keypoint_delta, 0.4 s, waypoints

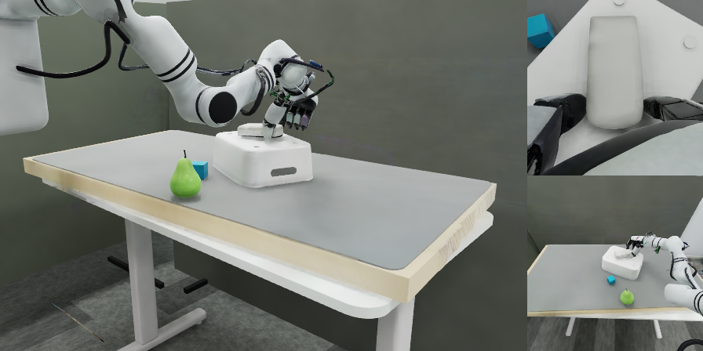R 29 235 1236, -54 79 31, 49 -1 87, 52, tips -9 29 156, -10 107 164, -17 65 85, -34 67 76, -52 69 66. Camera 347, 0 28 96, 100 0 0

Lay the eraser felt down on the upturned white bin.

R499502500523500538478500459t500500500i500500500
